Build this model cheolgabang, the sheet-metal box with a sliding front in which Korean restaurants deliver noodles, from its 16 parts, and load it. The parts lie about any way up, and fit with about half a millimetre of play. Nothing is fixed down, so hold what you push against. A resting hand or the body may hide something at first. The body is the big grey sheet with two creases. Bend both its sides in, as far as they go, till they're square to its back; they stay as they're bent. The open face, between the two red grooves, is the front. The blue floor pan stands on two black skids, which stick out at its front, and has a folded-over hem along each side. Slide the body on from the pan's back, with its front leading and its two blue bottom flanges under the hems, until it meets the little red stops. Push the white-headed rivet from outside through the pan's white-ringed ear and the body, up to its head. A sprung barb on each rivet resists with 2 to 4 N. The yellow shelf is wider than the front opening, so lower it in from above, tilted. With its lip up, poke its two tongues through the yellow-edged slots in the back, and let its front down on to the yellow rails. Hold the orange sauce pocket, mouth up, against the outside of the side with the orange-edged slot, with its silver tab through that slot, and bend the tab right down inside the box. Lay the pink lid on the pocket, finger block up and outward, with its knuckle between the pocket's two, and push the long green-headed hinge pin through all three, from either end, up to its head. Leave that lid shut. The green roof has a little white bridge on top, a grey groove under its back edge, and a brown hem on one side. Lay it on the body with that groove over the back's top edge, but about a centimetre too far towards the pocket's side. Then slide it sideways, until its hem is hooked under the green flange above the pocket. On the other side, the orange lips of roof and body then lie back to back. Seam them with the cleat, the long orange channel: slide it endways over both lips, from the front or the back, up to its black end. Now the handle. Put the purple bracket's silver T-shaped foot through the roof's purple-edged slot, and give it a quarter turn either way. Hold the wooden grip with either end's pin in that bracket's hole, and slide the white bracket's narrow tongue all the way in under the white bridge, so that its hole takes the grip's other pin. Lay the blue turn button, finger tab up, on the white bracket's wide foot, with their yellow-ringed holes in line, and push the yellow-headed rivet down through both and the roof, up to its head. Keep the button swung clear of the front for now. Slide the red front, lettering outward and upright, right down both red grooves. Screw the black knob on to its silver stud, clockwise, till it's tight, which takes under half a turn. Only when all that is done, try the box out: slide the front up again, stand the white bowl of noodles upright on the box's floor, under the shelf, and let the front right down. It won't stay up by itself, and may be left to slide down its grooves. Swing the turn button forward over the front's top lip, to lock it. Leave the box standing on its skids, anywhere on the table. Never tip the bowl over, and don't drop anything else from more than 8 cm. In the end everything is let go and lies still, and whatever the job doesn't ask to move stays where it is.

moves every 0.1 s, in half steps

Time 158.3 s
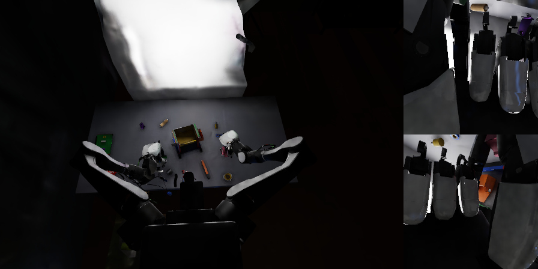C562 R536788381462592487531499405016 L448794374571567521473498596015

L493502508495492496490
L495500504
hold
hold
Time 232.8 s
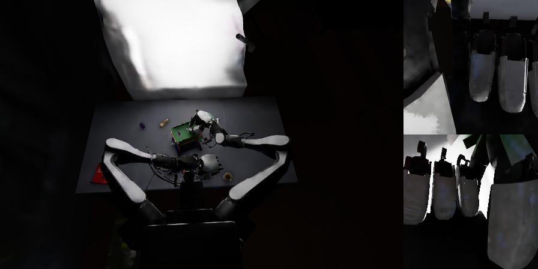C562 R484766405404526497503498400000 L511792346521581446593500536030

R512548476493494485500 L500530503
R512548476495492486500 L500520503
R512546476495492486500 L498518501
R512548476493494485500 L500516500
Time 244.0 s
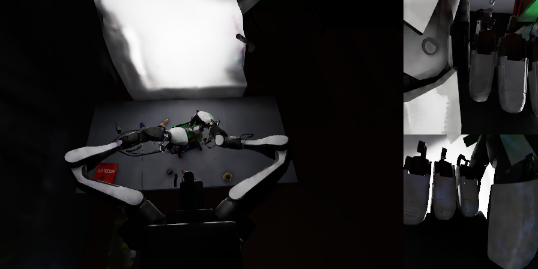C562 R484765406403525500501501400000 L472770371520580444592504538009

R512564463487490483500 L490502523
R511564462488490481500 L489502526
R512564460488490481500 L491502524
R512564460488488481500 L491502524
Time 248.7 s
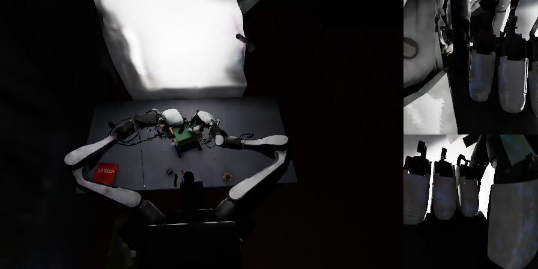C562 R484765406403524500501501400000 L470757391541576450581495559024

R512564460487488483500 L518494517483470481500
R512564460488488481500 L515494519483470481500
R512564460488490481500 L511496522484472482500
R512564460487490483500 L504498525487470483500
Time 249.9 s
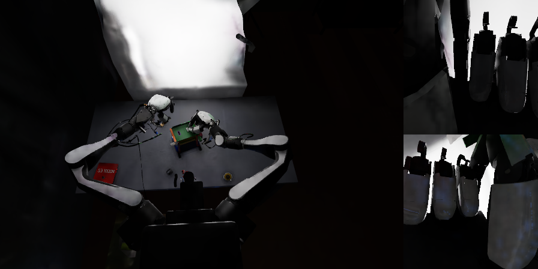C562 R484765406403524500501501400000 L459754418572569492531479593024

R512564460487490483500 L506496501486484488500
R512564460487490483500 L492492519491472484500
R512564460488490481500 L482496526493466480500
R512564460488488481500 L475504524495468484500
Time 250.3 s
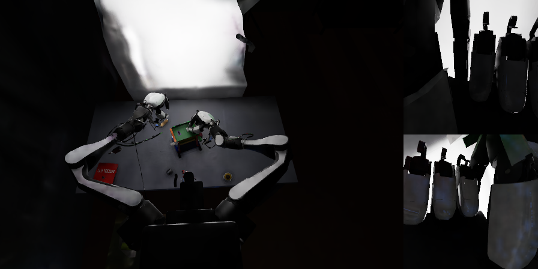C562 R484765406403524500501501400000 L454752423577564506509480598024

R512564460487488483500 L471512517492468486500
R512564460487490483500 L470514513491468484500
R512564460488490481500 L470516510489468483500
R512564460487490483500 L466520508491470484500
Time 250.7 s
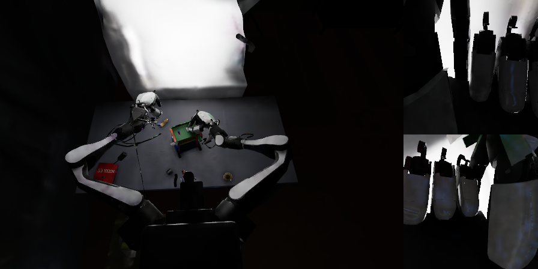C562 R484765406403524500501501400000 L443754428577559525482483597024

R512564460487490483500 L464522505491468484500
R512564460488490481500 L462522504490468487500
R512564460488490481500 L462524499490468487500
R512564460488490481500 L460524498491468484500
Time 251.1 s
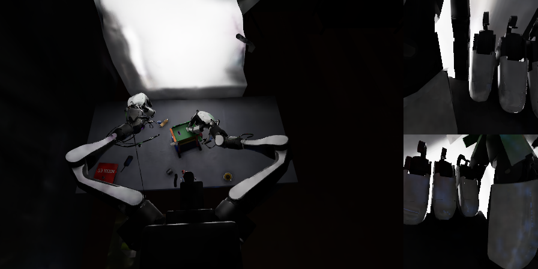C562 R484765406403525500500501400000 L431757430571556542457488589024

R512564460487488483500 L460526493490468487500
R512564460487488483500 L456526491492466489500
R512564460488488481500 L457528487492466489500
R512564460488490481500 L457530483492466489500
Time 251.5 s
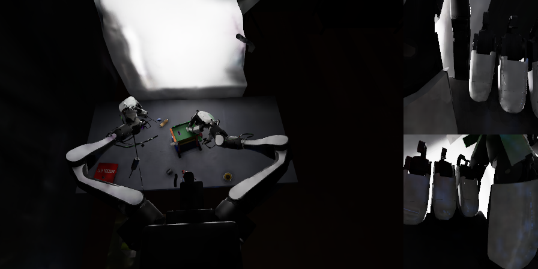C562 R484765406403524500501501400000 L420761430562556556437493577024

R512564460488490481500 L461542482492468489500
R512564460488490481500 L469550483493474490500
R512564460487490483500 L489542488492484493500
R512564460487490483500 L512544493495498494500
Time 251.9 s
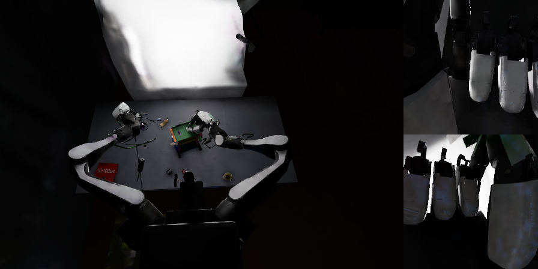C562 R484765406403525500501501400000 L408768427548557566421497561024

R512564460488488481500 L526546498498504491500
R512564460488488481500 L529548495498508494500
R512564460488490481500 L530540497498508494500
R512564460487490483500 L529534498498508494500
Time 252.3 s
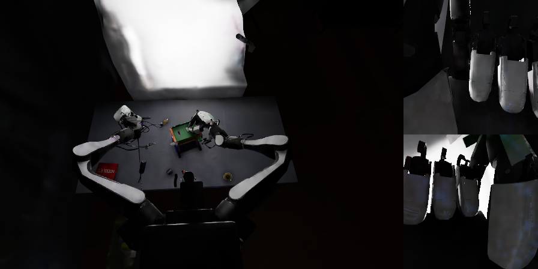C562 R484765406403525500501501400000 L408774427548557566421496561024

R512564460487488483500 L527530499497506492500
R512564460488488481500 L526528498498506491500
R512564460488490481500 L528526497498506491500
R512564460487490483500 L526526495497506492500
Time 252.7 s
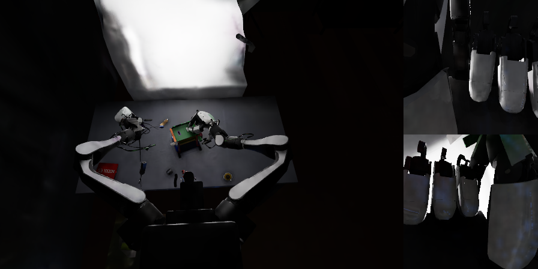C562 R484765406403525500501501400000 L408778427548557566421496561024

R512564460487490483500 L528526497497506492500
R512564460488490481500 L526520498498506491500
R512564460488490481500 L528514497498506491500
R512564460487488483500 L526510498497506492500
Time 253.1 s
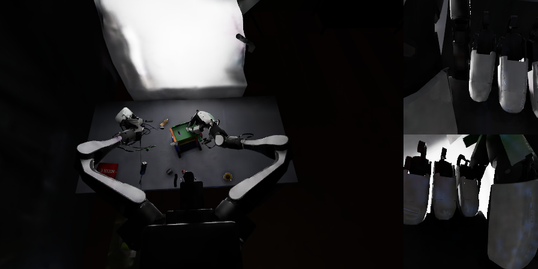C562 R484766406403525500501501400000 L408779427549557566421496561024

R512564460487488483500 L525510496497506492500
R512564460488490481500 L525510496498504491500
R512564460488490481500 L525510496498504491500
R512564460488490481500 L519508498498504494500
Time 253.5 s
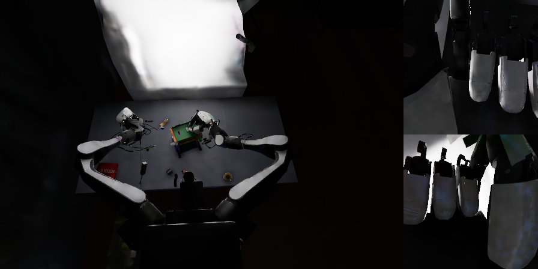C562 R484766406403525500501501400000 L409779427550557566421498562024

R512564460488490481500 L512506499
R512564460487490483500 L506502498
R512564460487488483500
R512564460487488483500
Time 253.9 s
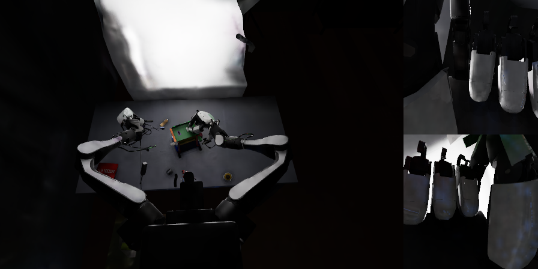C562 R484766406403525500501501400000 L411780427551556565422499563024

R512564460488490481500
R512564460488490481500
R512564460489490483500
R512564460488490484500 L500520500
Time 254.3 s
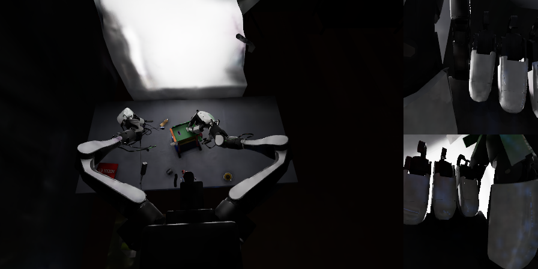C562 R484765406403525500501501400000 L411780427552556565422499563024

R512564460487490483500 L500536500
R512564460487488483500 L504544499
R512564460488488481500 L504530499
R512564460488490481500 L504524499500500500500
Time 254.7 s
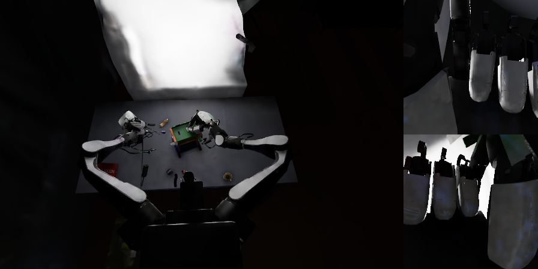C562 R484766406403524500501501400000 L411787427552556565422500563024

R512564460488490481500 L503520500
R512564460488490481500 L501520502
R512564460487490483500 L501512502
R512564460487488483500 L500512500
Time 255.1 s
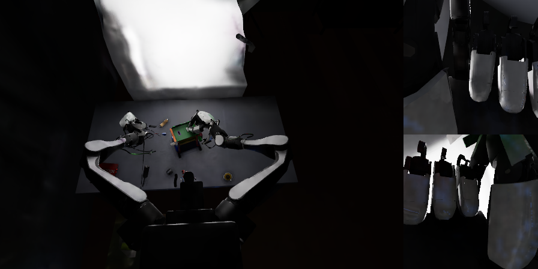C562 R484766406403525500501501400000 L411790427552556565422500562024

R512564460488488481500 L500514500
R512564460488490481500 L500516500
R512564460487490483500 L501516502
R512564460487490483500 L501510502
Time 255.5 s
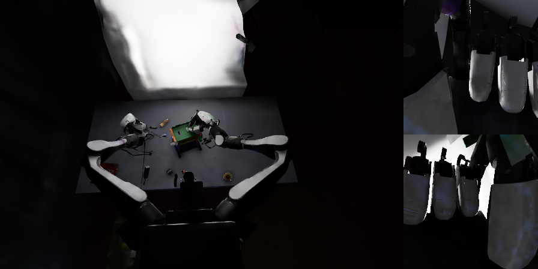C562 R484766406403525500501501400000 L411792427552556565422500562024

R512564460488490481500 L501506502501500502492
R512564460488490481500 L501502502501500502492
R512564460487488483500 L500500500498500501495
R512564460487488483500
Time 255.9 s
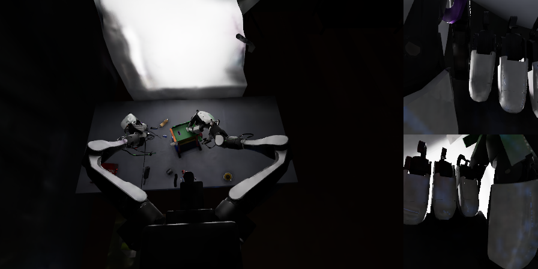C562 R484766406403525500501501400000 L412793426552556564422500563021

R512564460488490481500
R512564460488490481500
R512564460488490481500
R512564460487490483500 L500500500500500500487
